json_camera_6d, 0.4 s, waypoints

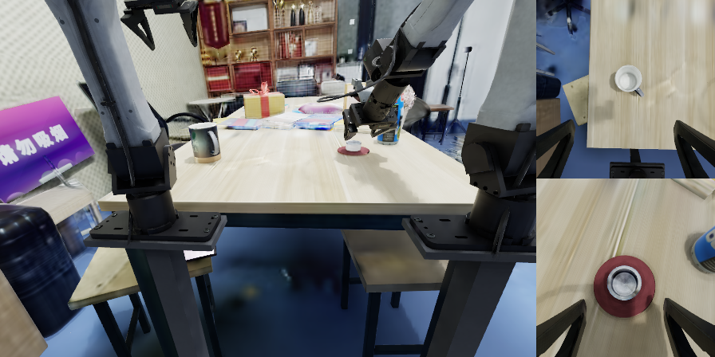R 252 -122 671, -6 45 89, 99 -12 12, 76. L -214 -306 545, 10 62 78, 99 0 -12, 98. Camera 231, -6 -91 -40
{"right": {"position": [0.252, -0.122, 0.671], "rotation": [-0.158, -0.885, 0.437, 0.986, -0.116, 0.121], "gripper": 0.076}, "left": {"position": [-0.214, -0.306, 0.545], "rotation": [0.071, -0.786, 0.614, 0.993, -0.003, -0.119], "gripper": 0.098}}

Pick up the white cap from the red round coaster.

{"right": {"position": [0.253, -0.111, 0.696], "rotation": [-0.155, -0.886, 0.437, 0.987, -0.119, 0.109], "gripper": 0.075}, "left": {"position": [-0.214, -0.306, 0.545], "rotation": [0.071, -0.786, 0.614, 0.993, -0.003, -0.119], "gripper": 0.098}}
